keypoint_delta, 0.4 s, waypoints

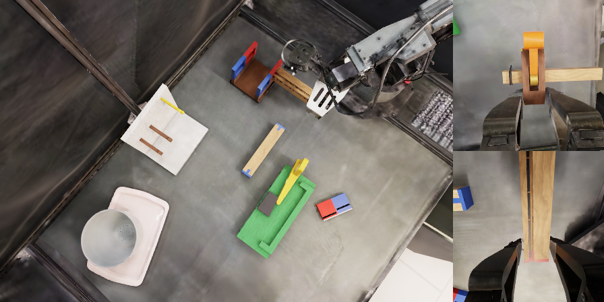R 231 687 250, -1 100 0, 60 0 80, 28. L 138 640 -267, 3 100 5, 67 1 -74, 24. Camera 766, 0 98 18, 100 0 0

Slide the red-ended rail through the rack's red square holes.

R490500507516500524483500480 L500500500484500517516500482
